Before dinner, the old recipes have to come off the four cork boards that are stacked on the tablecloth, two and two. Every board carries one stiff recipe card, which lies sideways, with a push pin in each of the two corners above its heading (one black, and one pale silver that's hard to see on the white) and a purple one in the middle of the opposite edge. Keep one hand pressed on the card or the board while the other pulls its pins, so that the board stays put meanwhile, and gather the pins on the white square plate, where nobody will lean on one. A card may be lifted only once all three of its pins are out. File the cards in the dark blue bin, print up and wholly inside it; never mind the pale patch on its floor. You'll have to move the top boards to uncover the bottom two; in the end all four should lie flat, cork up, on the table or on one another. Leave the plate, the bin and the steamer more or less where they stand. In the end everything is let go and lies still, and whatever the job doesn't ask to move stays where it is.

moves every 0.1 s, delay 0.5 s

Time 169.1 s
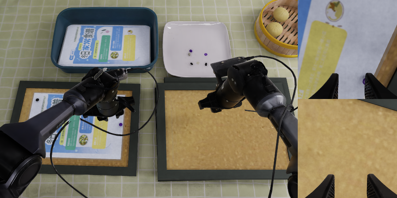C566 R544691331496599512595500531030 L467705328498600504595500531023

R466502504501493501500 L471494494504492497493
R462503502501492501500 L469495492504491497493
R456505502500491501500 L464497489504490497500
R466503502500493501500 L472496492504492498500
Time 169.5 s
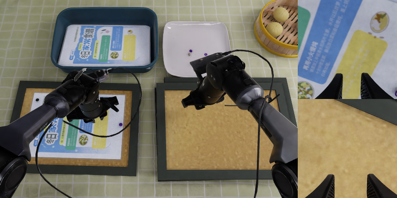C566 R533693334495599510591500541030 L457706326499600504592499539016

R466504500501493501500 L474496490504492498500
R463504497501492501500 L474497488504491498500
R456506496501491501500 L469499484504490498500
R465504497501493501500 L477497488504492498500
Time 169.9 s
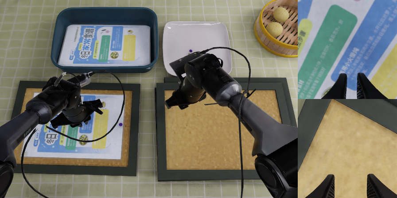C566 R521696335494599509587500549030 L446707323499600505588499547009

R466504495501493501500 L485499493504494498491
R464505493501493501500 L490501497504496498491
R458507491500492501500 L492504498504496498500
R467504492500494501500 L493501500504497499500
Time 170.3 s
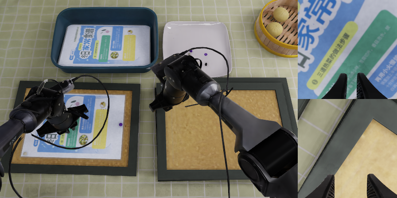C566 R510699334494600508582500557030 L437709318499600505584498555009

R468505491501493501500 L496500502504498499500
R468505489501493501500 L498500503503498499500
R467505488501493502500 L498501503503499499500
R470505489501494501500 L498501502502499499500
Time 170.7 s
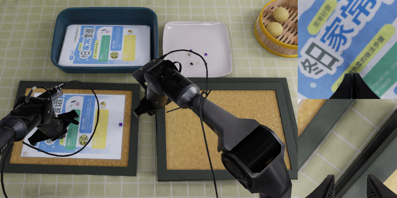C566 R499703332494600507576500564030 L433712315499600505581497559000

R479501494501496501500 L498500502
R482500495501497502500 L498501502
R485499496501498502500 L498502502
R485499495501498501500 L498502502
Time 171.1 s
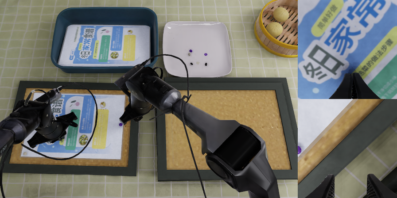C566 R489707329494600506571500571030 L432713315500600507581496559000

R486498496501498502500 L497503501
R487497496 L498504501
R489497497501498502500 L498504501
R488497497 L497505501
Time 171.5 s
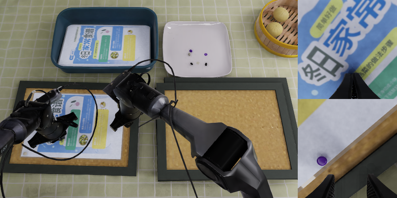C566 R484709326494600505568500574030 L432714315500600507581496559000

R488497497501498502500 L498505501
R489496498 L498505501
R492495499 L497505501
R494495500 L497505501
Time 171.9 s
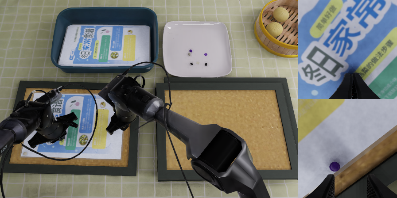C566 R481711325494600505566500575030 L432714315500600507581496559000

R495494501 L498505501
R495494501 L498505501
R495494501 L497505501
R497495500 L498505501
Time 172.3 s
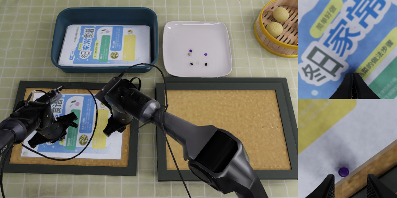C566 R479711324494600505564500576030 L432714315500600507581496559000

R498497499 L498505501
R499498499 L497505501
R499498500 L497505501
L497505501
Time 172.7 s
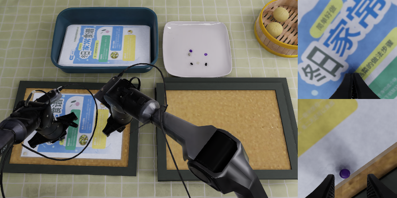C566 R479711324493600505564500577030 L432714315500600507581496559000

L498505501
L498505501
L497505501
L498505501
R499501499 L498505501
R498504497 L497505501
R498507496 L498505501
R500510496 L498505501
R500509498 L497505501
R500510499 L497505501
R499511500 L498505501
R500510500 L498505501
R500511499 L498505501
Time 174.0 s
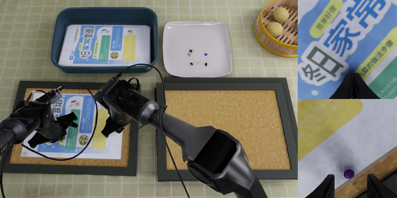C566 R478712323493600505564500577030 L432714315500600507581496559000

R500513499 L498505501
R500512499499501499471 L497505501
R500510499499501499471 L498505501
R501509499499501499485 L498505501
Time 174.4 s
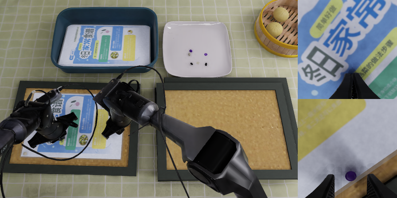C566 R478713323493600506564500577030 L432714315500600507581496559000

R500509499499500499492 L497505501
R500509498499500499492 L497505501
R500509499499500499492 L498505501
R500509499 L497505501
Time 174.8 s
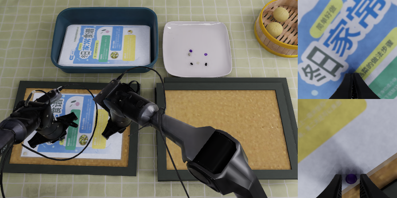C566 R478714323492600506564500577009 L432714315500600507581496559000

R500508499 L497505501
R500507499 L498505501
R500507499 L498505501
R500507499 L497505501
R500507499 L498505501
R500507499 L498505501
R500507499 L497505501
R500499500 L497505501
R499491500500500500492 L498505501
R499485500 L498505501
R499478500 L497505501
R499475500 L498505501
R499473501 L498505501
R503472513503503503492 L497505501
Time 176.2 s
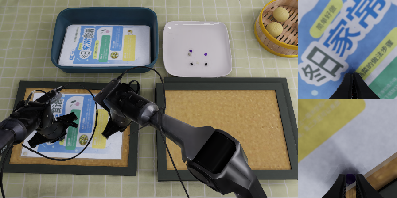C566 R478714323493600506564500577009 L432714315500600507581496559000

R508470526504506505492 L497505501
R512467536506508507492 L498505501
R516466542507510508492 L498505501
R517465543508510508492 L497505501
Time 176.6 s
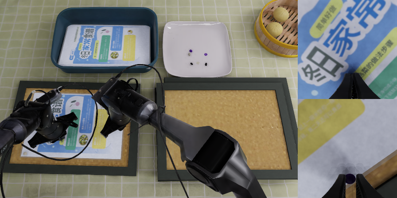C566 R477711324493600505564500577009 L432714315500600507581496559000

R512471531506507506492 L497505501
R513472531507507506492 L498505501
R515472535508507507492 L498505501
R518470541508508508492 L497505501
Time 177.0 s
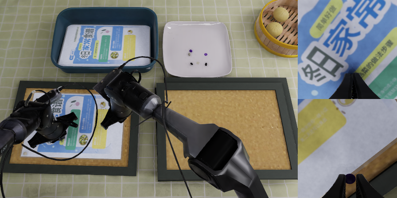C566 R480705331489599509569501573009 L432714315500600507581496559000

R515472534508507506492 L498505501
R517473534508507506492 L497505501
R519475535508508506492 L497505501
R522473540508508506492 L498505501
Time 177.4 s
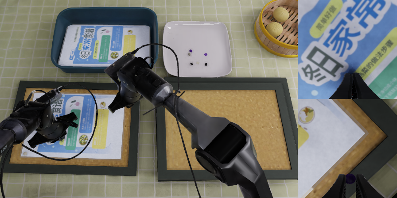C566 R484701340486598514574501567009 L432714315500600507581496559000

R518475532507507505492 L498505501
R521478533507507504492 L498505501
R525484534507508504492 L497505501
R527484538507508504492 L497505501
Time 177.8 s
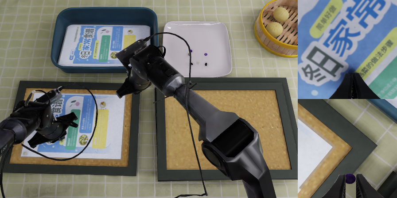C566 R489697350483596520579501561009 L432714315500600507581496559000

R522486530506507503492 L498505501
R524489530506507503492 L498505501
R527491532506508503492 L497505501
R530492536506508503492 L497505501
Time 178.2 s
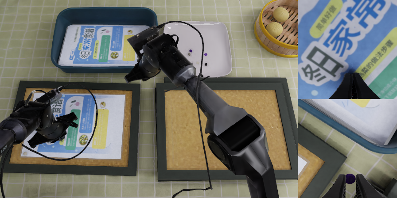C566 R496693359481594527584501554009 L432714315500600507581496559000

R525492529505507502492 L498505501
R527493528505507501492 L498505501
R529495529505507501492 L497505501
R532496533506508502492 L497505501
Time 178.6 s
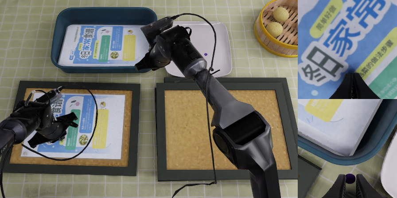C566 R503692368481593532588501548009 L432714315500600507581496559000

R526495526505506501492 L498505501
R530497526505507501492 L498505501
R532499526504507501492 L497505501
R535502529505507501492 L498505501
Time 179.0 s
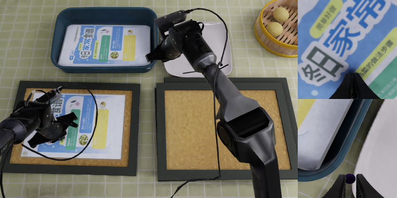C566 R511694376483592536591501541009 L432714315500600507581496559000

R528499523504506500492 L497505501
R530500522504506500492 L497505501
R532502523504506500492 L498505501
R534504524504507500492 L498505501
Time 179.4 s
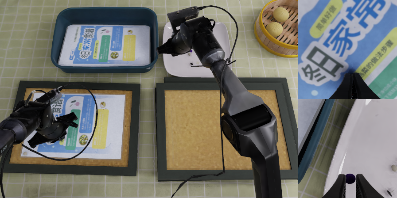C566 R520697383485591539594501534009 L432714315500600507581496559000

R528501520504505500492 L498505501
R526501518503505500492 L497505501
R523500516504504500492 L497505501
R520500515504503500492 L498505501
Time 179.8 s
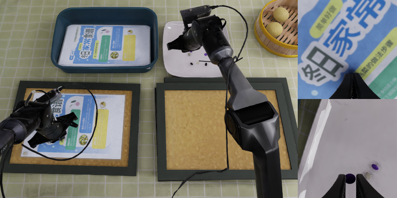C566 R529701389487591540596501527009 L432714315500600507581496559000

R518499513503503500492 L498505501
R515499511503502499492 L497505501
R512495509503501499492 L497505501
R508494508503501500492 L498505501
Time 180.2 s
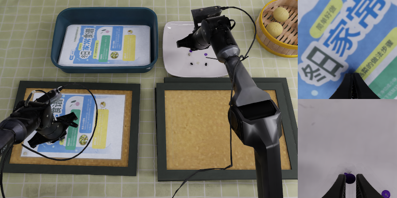C566 R538706394490590541598501521009 L432714315500600507581496559000

R506494508503500500492 L498505501
R506495508503500500492 L497505501
R505496508503500499492 L497505501
R505497508503500499492 L498505501
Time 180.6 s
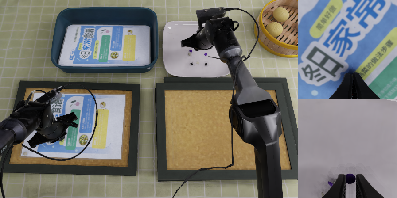C566 R541709396491591542598501518009 L432714315500600507581496559000

R504494507503500500492 L498505501
R505492506503500500492 L497505501
R505489506504500500492 L498505501
R505488506504500500527 L498505501
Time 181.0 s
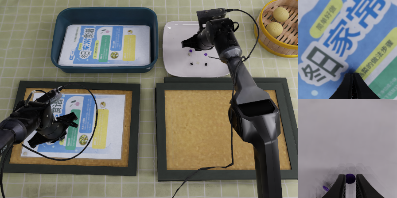C566 R541711397491591542598501518009 L432714315500600507581496559000

R505488505504500500527 L498505501
R505488504503500499520 L497505501
R504489503 L497505501
R503490502 L498505501
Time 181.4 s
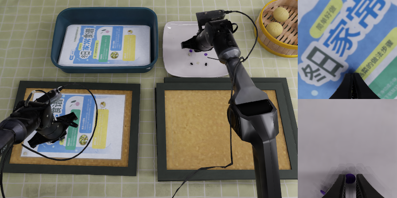C566 R541713397491591541598501518009 L432714315500600507581496559000

R502491502 L498505501
R502494502 L498505501
R501499501 L497505501
L497505501
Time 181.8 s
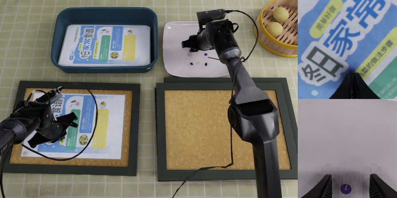C566 R542713398491590543598501518035 L432714315500600507581496559000

L498505501
L498505501
L497505501
L497505501
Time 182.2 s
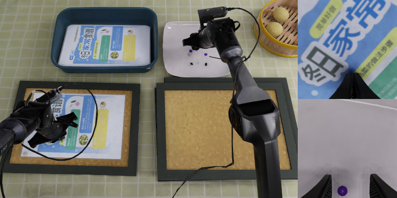C566 R542710399492589545598500518035 L432714315500600507581496559000

L498505501
L498505501
R489492498502498501500 L498505501
R478484497504496502500 L497505501
R469476495506495502500 L497505501
R461469494507493503500 L498505501
R459468493508493503500 L498505501
R472478495506495502500 L497505501
R473480493505495502493 L497505501
R471479491505495503493 L498505501
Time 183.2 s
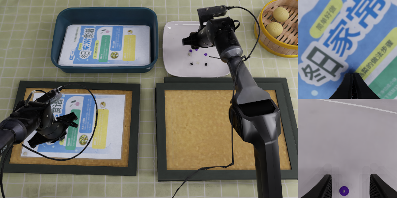C566 R539707399490588547598500520035 L432714315500600507581496559000

R466476489506494503500 L498505501
R471480492505495503500 L497505501
R470480490505495503500 L498505501
R468481488505494503500 L498505501
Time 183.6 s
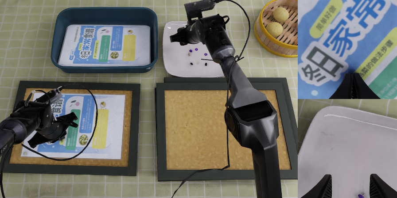C566 R529698398485584552596500527032 L432714315500600507581496559000

R464478485506493503500 L497505501
R471482488505495503500 L497505501
R469484486505494503494 L498505501
R468485485505494503494 L498505501
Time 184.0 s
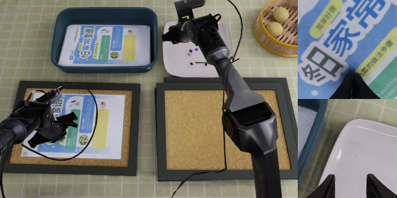C566 R520692395481581555595500532029 L432714315500600507581496559000

R463483482505493504500 L497505501
R471486485504495503500 L497505501
R470488483504494503500 L498505501
R468490481504494503500 L498505501
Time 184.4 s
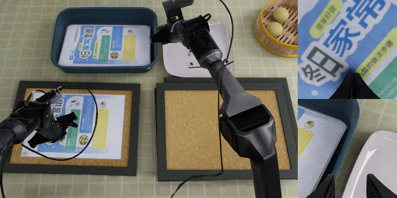C566 R510686392475577558592501539026 L432714315500600507581496559000

R463490478504493503500 L497505501
R470491483503494503500 L497505501
R470494481503494503493 L497505501
R469497478502494503493 L498505501
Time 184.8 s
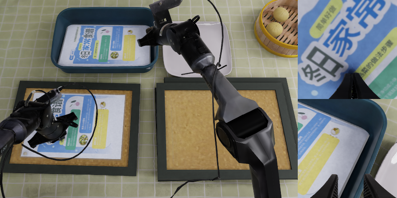C566 R500682388469574560589501545023 L432714315500600507581496559000

R465498474502493503500 L498505501
R471498479502494502500 L498505501
R471500478502494502500 L498500501
R471502476501494502500 L498495501
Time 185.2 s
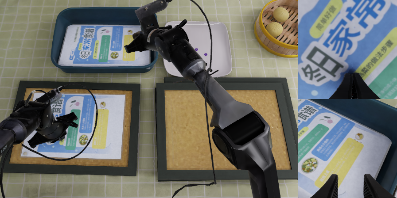C566 R490680382464571560586500551020 L432714315500600507581496559000

R467505473501493502500 L499490500
R474503478501494502500 L499490500
R475506477501494502493 L497485499500500500514
R474509476500494502493 L495480500501501500506
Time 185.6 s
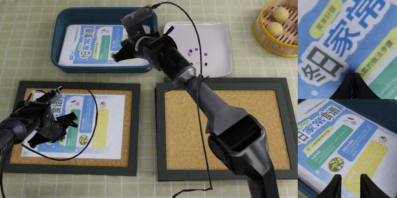C566 R480681376459570558582500558017 L432714315500600507581496559000

R470512472500493502500 L494475500501502500500
R476509477500495501500 L495479502
R476513475499495501500 L484485497502505501509
R477518474499495500500 L473490493502508501509
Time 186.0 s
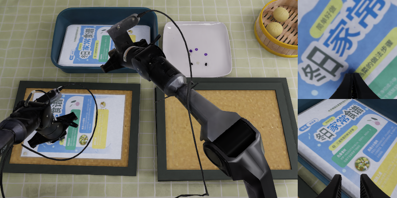C566 R471683369454569556577500563013 L432713314500600507581496559003

R474523470498493500500 L464493488503511502506
R480519477499495500500 L473494489502509501500
R480522476498495499500 L474495487502510501512
R480525473498494499500 L472495485503511502512
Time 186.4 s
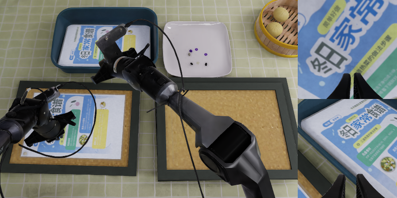C566 R463685362450569553573500568009 L431709314499600506582497557006

R477529469498494499500 L467496481503513502507
R483524475498495499500 L476496488503509501500
R484526474498495499500 L480496490504508501508
R484527473498495498500 L482495490504507501508
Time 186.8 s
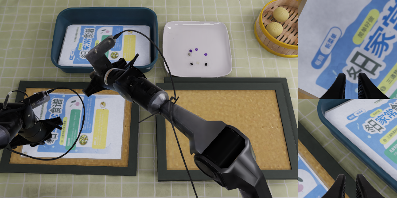C566 R457690354447569549569500573009 L421709310498600505588499547016

R482530470497494499500 L480496487504508502505
R486525475497496499500 L486495491504506501500
R488525478498496499491 L492495497504503501500
R490523481498497499491 L496494501504501500500
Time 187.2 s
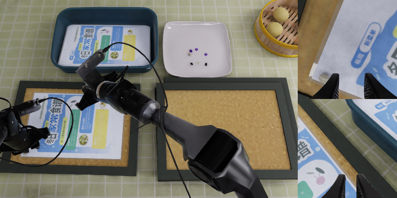C566 R451696346445571545564500577009 L412710305497600505593501536026

R491523482498497499500 L498494503504499500500
R493519486 L498494502504499500500
R496518491 L499494503504498500500
R497518495 L499495502
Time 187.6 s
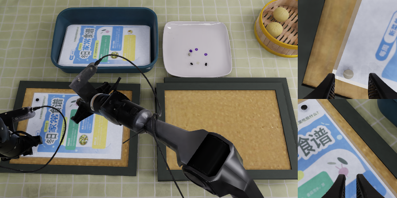C566 R446703339444572541559500580000 L408710301496600505596502528030

R498516496 L499497501
R500516495
R502515495
R502513495
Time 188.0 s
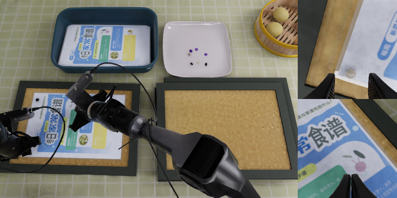C566 R444708336444573539557500582000 L407710301496600507596501528030

R502513495
R503514494
R503513495
R502510495
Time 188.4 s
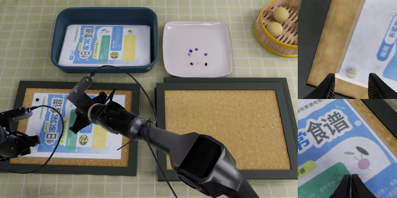C566 R444711335444573539557501582000 L407709301497600509596501529030

R502510495
R502510495
R502509495
R502509495
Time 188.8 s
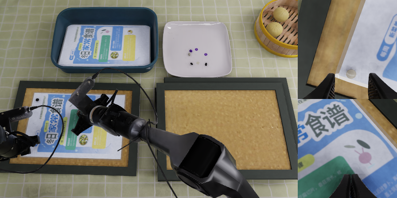C566 R444713335443573539557501582000 L407709301497600509596501529030

R502509495
R502509495
R502508495
R502508496
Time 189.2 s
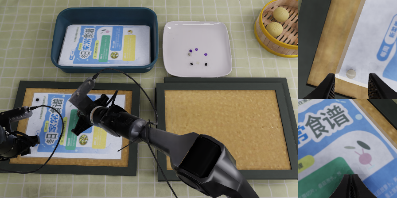C566 R444713335443572539557501582000 L407709301497600509596501529030

R502507496
R502507496
R502507496
R502506497
R502506497
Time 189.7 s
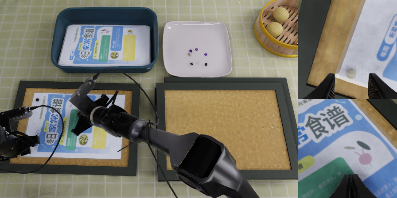C566 R444713335442572540557501582000 L407709301497600509596501529030

R502506498
R502505498
R502505498 L501504499
R502505498 L502507498
R502505498 L502510498
R502505498 L501511499
R502505498 L501510499
R502505498 L501510500
R502505499 L501511500
R502505499 L500510500
